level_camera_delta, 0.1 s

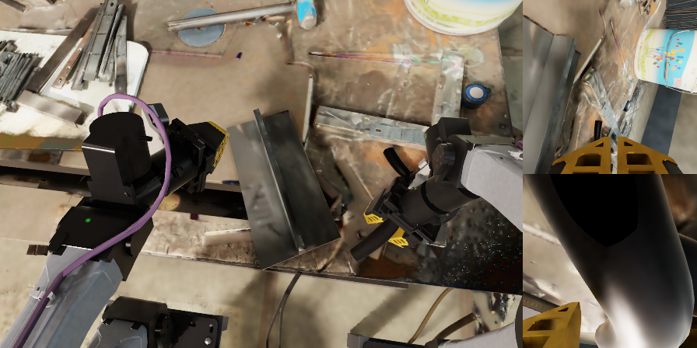R 177 667 143, -41 90 -14, 74 24 -63, 36. L -95 508 254, 56 47 69, 29 -89 36, 0. Camera 688, -6 94 35, 100 6 0

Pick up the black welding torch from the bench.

R500503502496500501464 L500500500500500500500
